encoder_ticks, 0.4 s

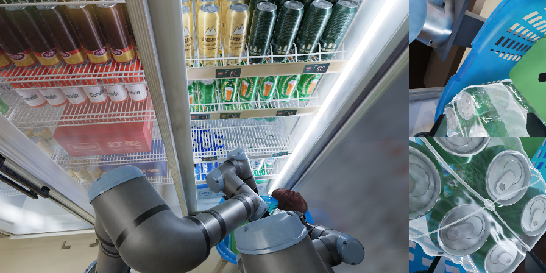R joints 16 -98 156 -152 -65 168, 308 -396 -71, 43 6 -90, 79 45 41, 88. L joints 41 -63 106 -116 -134 192, 302 -218 -18, -66 -31 -69, 54 45 -71, 87. Camera 73 2 890, 60 0 -80, -1 -100 0
2224,935,3826,318,1313,3961,88,2516,1327,3251,723,523,4230,87

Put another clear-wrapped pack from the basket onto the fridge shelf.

2235,925,3830,326,1311,3973,88,2490,1359,3253,657,509,4203,87
